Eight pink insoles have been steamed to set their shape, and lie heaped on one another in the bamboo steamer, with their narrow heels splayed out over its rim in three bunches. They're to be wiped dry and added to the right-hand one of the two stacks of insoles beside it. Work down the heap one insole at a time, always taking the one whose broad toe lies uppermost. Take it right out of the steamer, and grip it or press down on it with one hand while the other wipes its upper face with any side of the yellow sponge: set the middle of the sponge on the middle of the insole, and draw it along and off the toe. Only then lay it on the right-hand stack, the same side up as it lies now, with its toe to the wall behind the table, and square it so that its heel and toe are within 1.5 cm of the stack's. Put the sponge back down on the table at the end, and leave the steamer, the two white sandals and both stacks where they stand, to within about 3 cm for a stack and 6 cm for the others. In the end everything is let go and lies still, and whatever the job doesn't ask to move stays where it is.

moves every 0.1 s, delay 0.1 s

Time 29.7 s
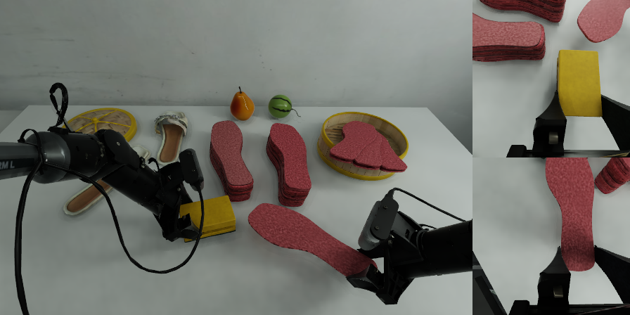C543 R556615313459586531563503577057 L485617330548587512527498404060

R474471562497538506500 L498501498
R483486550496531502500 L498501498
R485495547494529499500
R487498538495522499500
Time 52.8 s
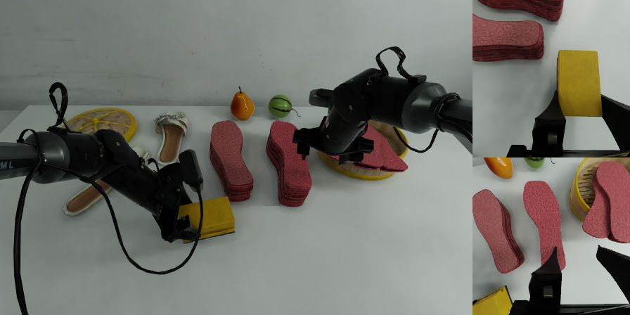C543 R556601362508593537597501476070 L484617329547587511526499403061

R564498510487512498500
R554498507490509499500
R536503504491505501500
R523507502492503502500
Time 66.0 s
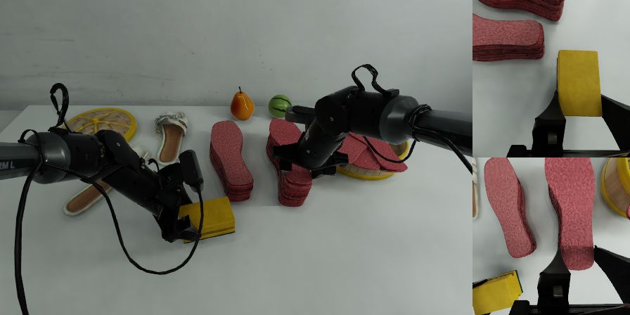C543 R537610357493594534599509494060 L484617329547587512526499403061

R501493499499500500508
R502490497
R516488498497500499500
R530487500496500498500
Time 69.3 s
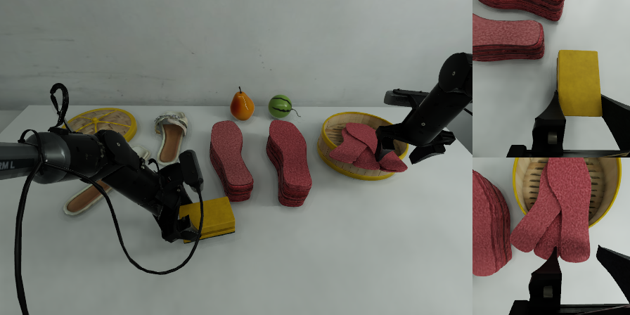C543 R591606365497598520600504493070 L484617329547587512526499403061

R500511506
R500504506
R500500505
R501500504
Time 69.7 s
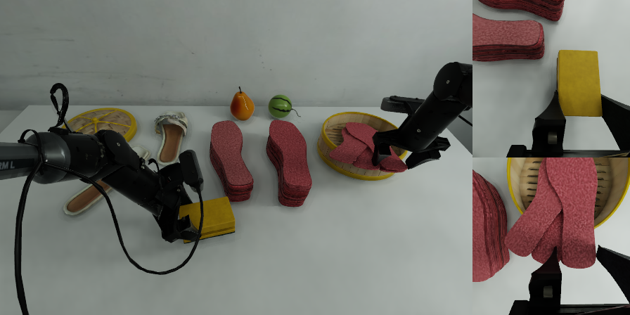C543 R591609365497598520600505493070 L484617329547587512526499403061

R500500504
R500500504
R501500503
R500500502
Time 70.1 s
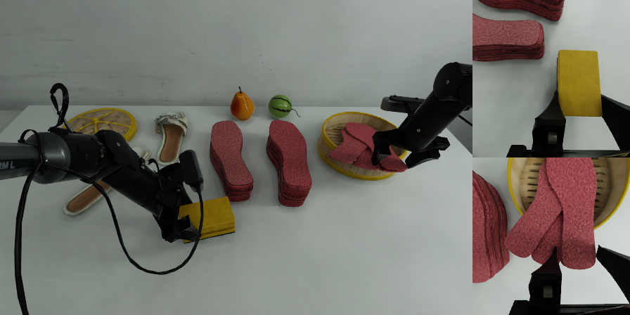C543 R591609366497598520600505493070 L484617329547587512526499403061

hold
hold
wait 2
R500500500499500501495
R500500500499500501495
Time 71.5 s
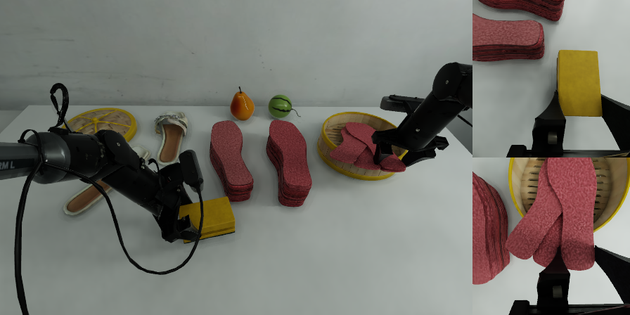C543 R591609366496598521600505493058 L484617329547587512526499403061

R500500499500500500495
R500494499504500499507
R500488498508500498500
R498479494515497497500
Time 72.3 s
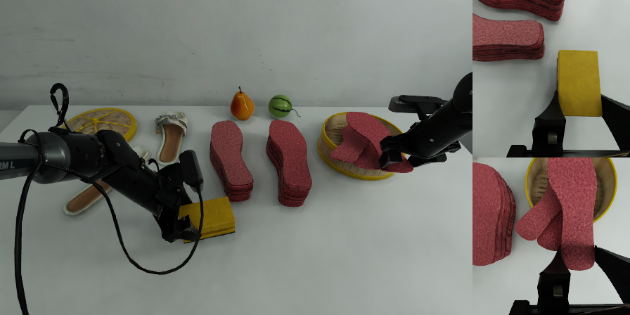C543 R588603357493593537599504510058 L484617329547587512526499403061

R463494447510457502500
R460495442510454503500
R459496440510453503500
R459507436506457502500
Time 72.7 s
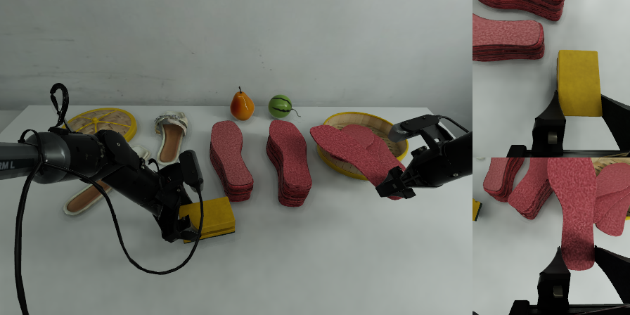C543 R577603338471589535582504557058 L484617329547587512526499403061

R459517434503461501500
R462532438499473497500
R464543443497483494500
R471548453497492492500
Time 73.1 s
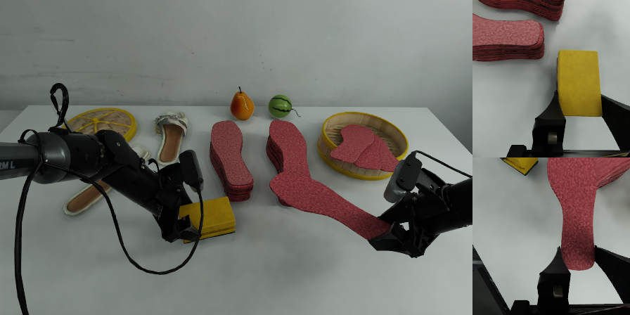C543 R564613315461590520556506583058 L484617329547587512526499403061

R478548465498497491500
R487537481500500494500
R493528493501502497500
R497516501502502499500
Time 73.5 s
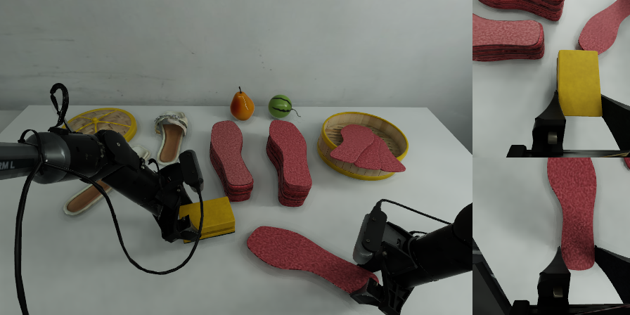C543 R559627305467593515553505584058 L484617329547587512526499403061

R498508503
R499503502
R499501501
hold
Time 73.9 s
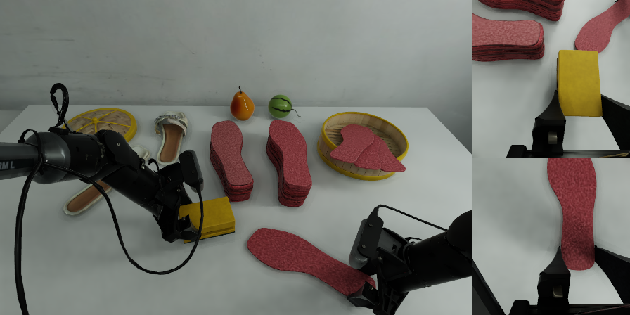C543 R559628306468593517554503584058 L484617329547587512526499403061

hold
hold
hold
hold
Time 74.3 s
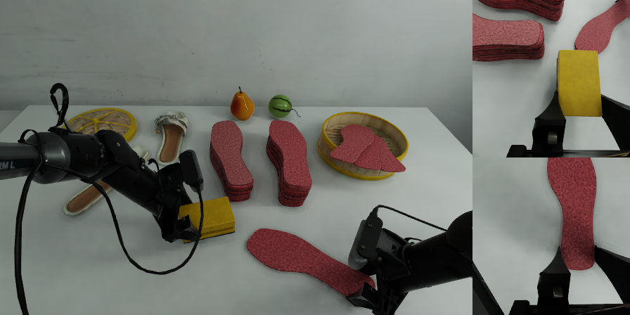C543 R559629306468593517554503584058 L484617329547587511526499403061

hold
L508500498
L515500495
L536500489
L555500484
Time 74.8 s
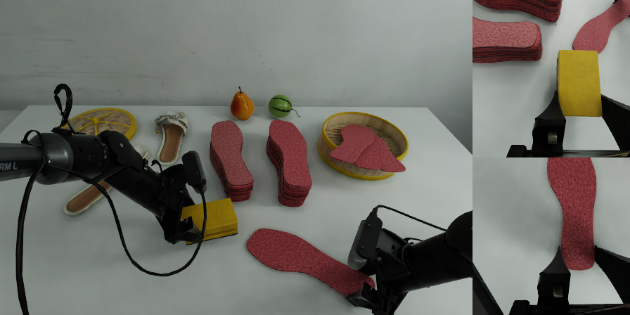C543 R559629306468593518554503584058 L487617328547587510525498403061

L570499481
L578499481
L581499481
L582499481
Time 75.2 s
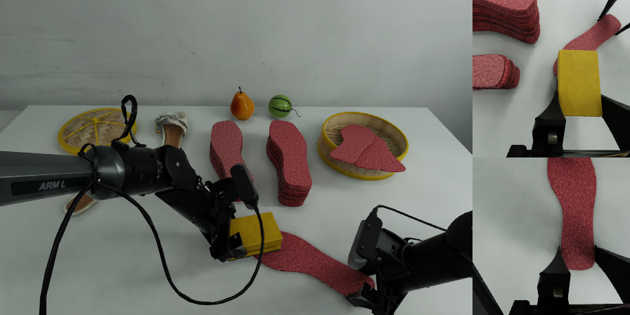C543 R559629306468593518554503584058 L512617319546588509524497403061

L572502484502498499490
L562506487502498499490
L539513495502498499490
L522518500502498498490
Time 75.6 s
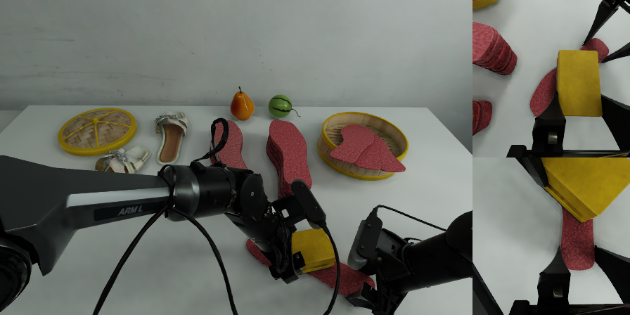C543 R559629306468593518554503584058 L533620312545589509524498403061

L510515503502498498490
L506511505
L497507506
L490506507
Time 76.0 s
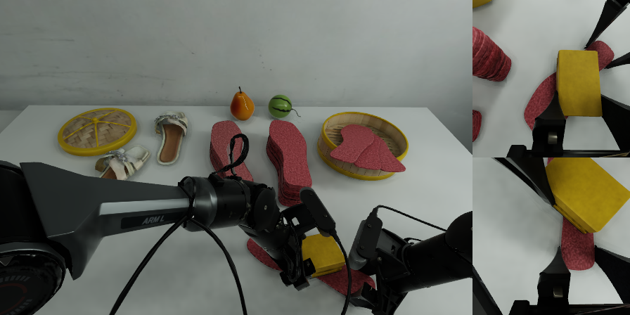C543 R559629306468593518554502584058 L534623313546588511525499403061

L474506513
L459506519
L447506524
L443506525
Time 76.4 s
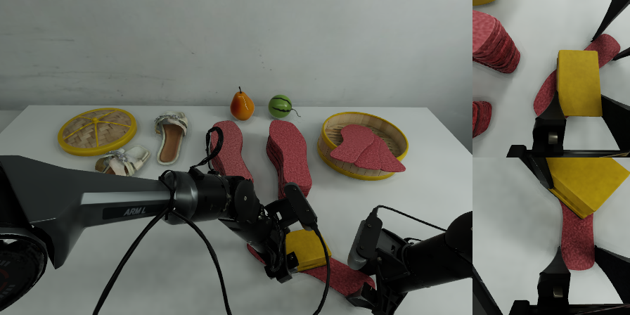C543 R559629306468593518554502584058 L524623319547587512524500403061

L442506523
L442506522
L442502520
L441499519
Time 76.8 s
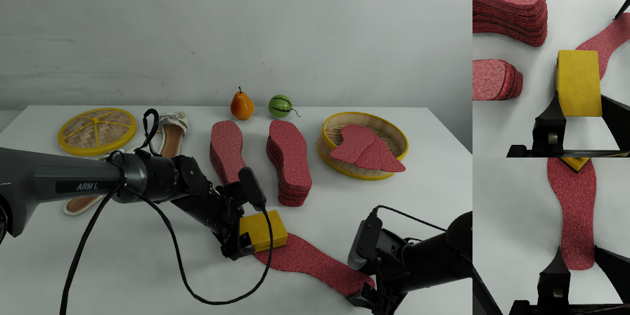C543 R559629306468593518554502584058 L507623327547587513526501403061

L444490510
L448482501
R499493501502500503500 L463480496
R499487502504501506500 L475483494
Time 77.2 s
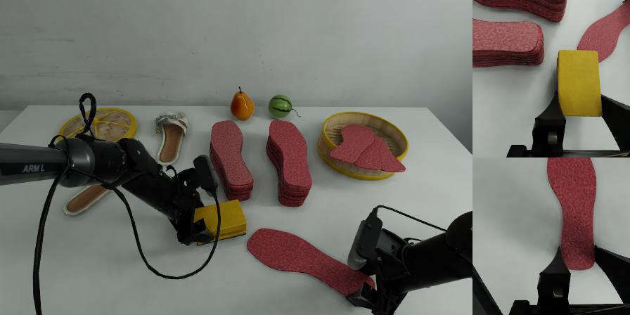C543 R559628306468593518554502584058 L487619331547587512527499404061

R496471506506503510500 L488490495
R494458509506506513500 L495496497
R488448522506513513500 L499498499
R484442535505520513500
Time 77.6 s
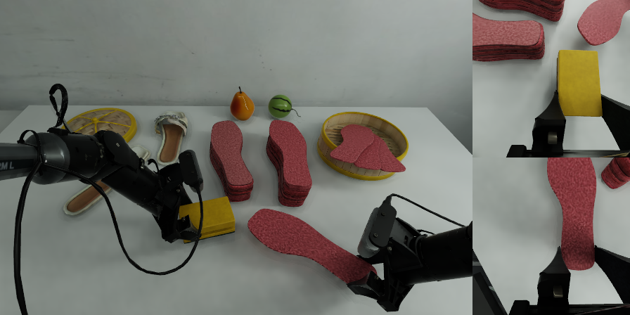C543 R558619309460588526558502581058 L484617329547587512526499404061

R479453551501529508500
R476467558497533504500
R485484543497525501500
R487493546495527500500
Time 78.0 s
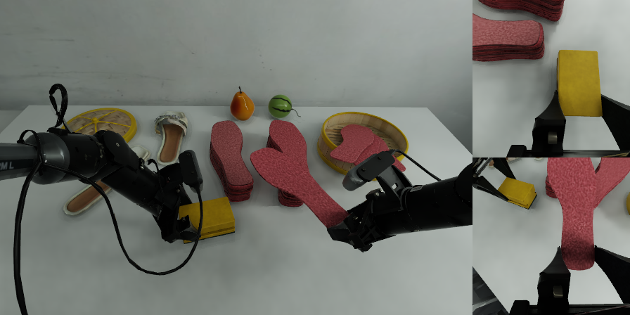C543 R550605324462584539579508560058 L484617329547587512526499403061

R490497533496518499500
R485496547495525499500
R482496556494530499500
R478496565492536500500
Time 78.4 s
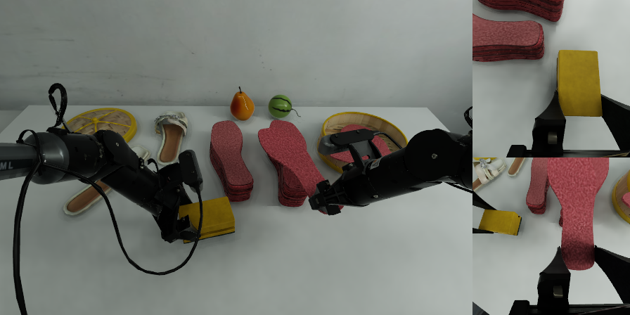C543 R544604340475587542594512532058 L484617329547587512526499403061

R482501555492532500500
R487506545492527500500
R494510527494516499500
R499511513496508499500
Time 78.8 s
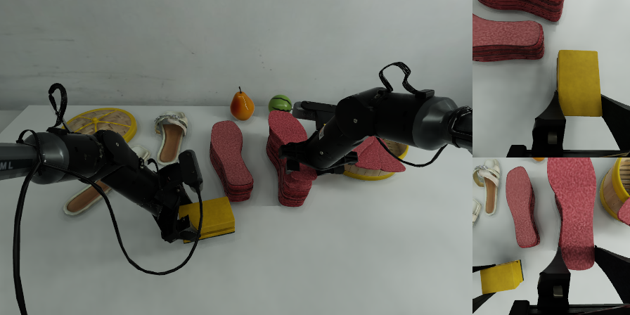C543 R538605356487591539599514498058 L484617329547587512526499403061

R501509504498502498500
R501506503
R501503503
R501500503
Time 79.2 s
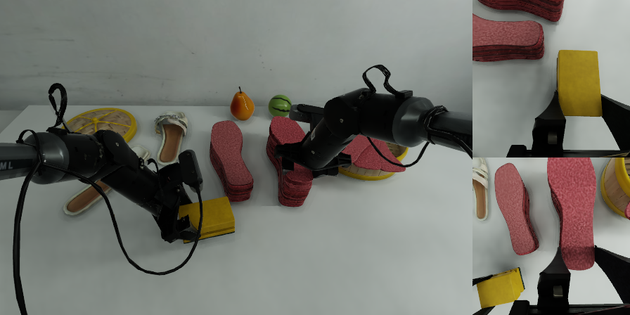C543 R538608356489592537599514495058 L484617329547587512526499403061

R501499503
R501498503
R501498503
R501498503
R500499503
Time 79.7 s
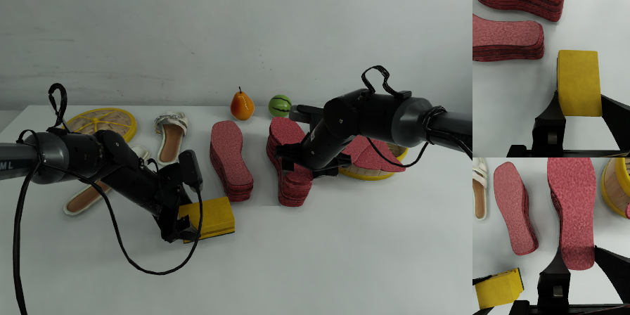C543 R538608356489592537599513496058 L484617329547587512526499403061

R500499502
hold
hold
hold
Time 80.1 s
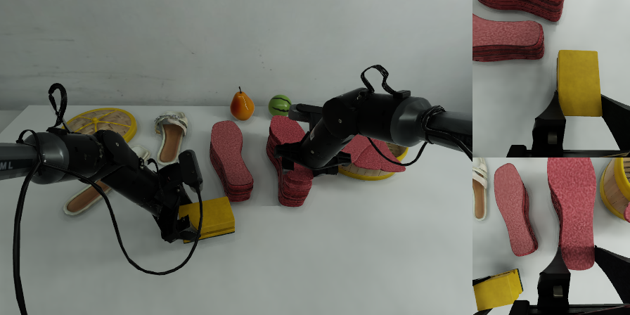C543 R538608357490592538599512497058 L484617329547587512526499403061

hold
R500499500499500500514
R500499500499500500513
R500494499499500500508
R501491498
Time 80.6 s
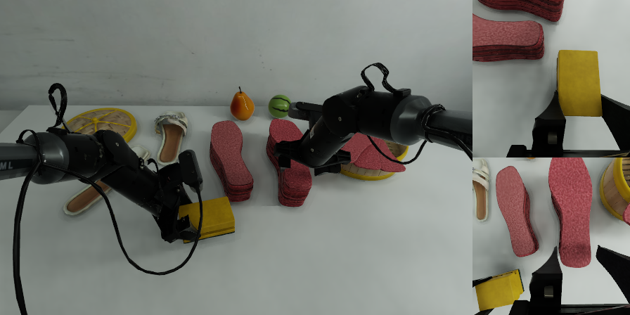C543 R538607357490592538599513497070 L484617329547587512526499403061

R506487501499504499500
R512484505500507498500
R529487514502518494500
R545492521504527490500
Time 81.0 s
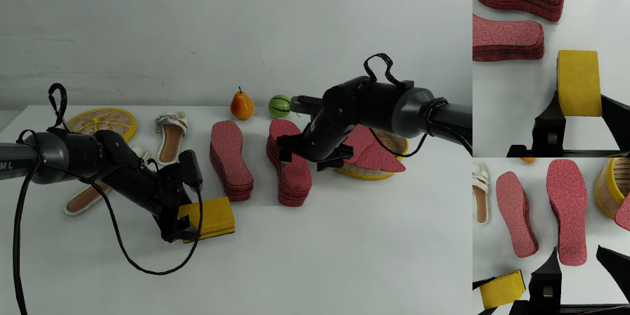C543 R539604359493592538599511492070 L484617329547587512526499403061

R557497526503535486500
R564500528502538485500
R558501524500534486500
R550501519499528488500
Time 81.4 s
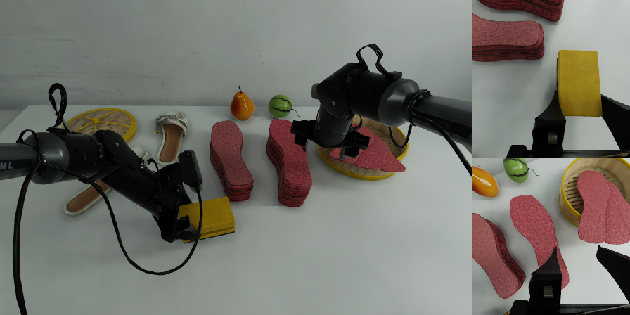C543 R556602369524589539589497454070 L484617329547587512526499403061

R536505511497519492500
R526508506496514496500
R516506502496508498500
R510503500497505499500
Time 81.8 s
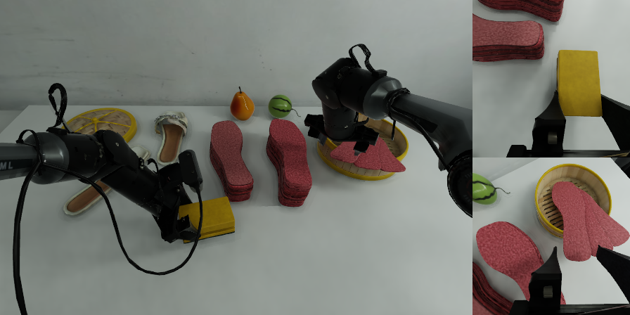C543 R564604373535588533580490440070 L484617329547587512526499403061

R507501498498503500500
R506501498
R506501498
R505501498
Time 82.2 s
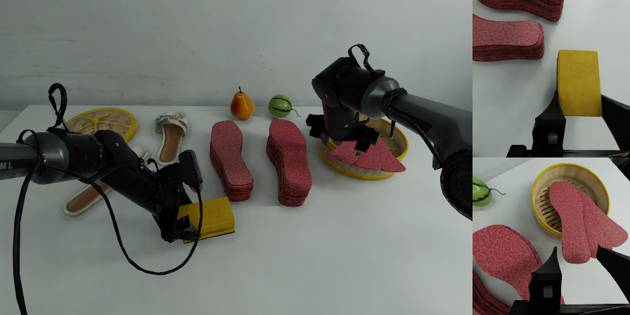C543 R564604373536588532579490439070 L484617329547587512526499403061

R504501498
R502501498
hold
hold
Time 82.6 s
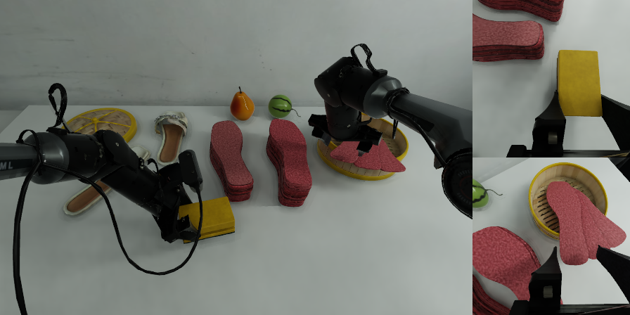C543 R565604372536588531578489439070 L484617329547587512526499403061

hold
R501507500498499501500
R502513500496498502500
R503518501494497503500
R503522501493496503500
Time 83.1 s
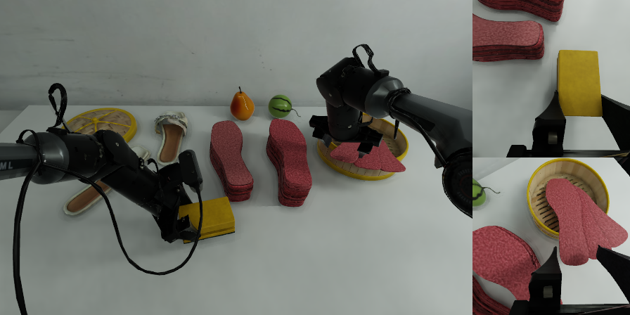C543 R566606372535589528578489439070 L484617329547587512526499403061

R501515501495497502500
R499507502498498501500
R498501503
R498501503
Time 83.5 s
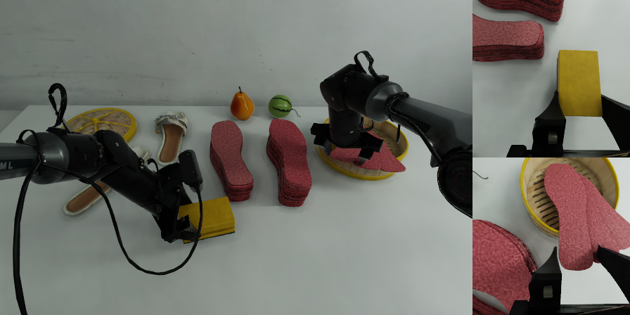C543 R567610372533592523579487441070 L484617329547587512526499403061

R498501503
R498501503
R498501502
hold
hold
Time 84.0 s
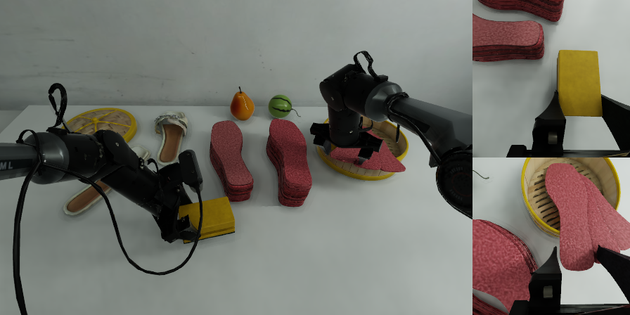C543 R567610372532592524580487441070 L484617329547587512526499403061

R499500501501499500495
R499500501501499500495
R499501501501499500495
R500500500500500500495
R500500499500500500495
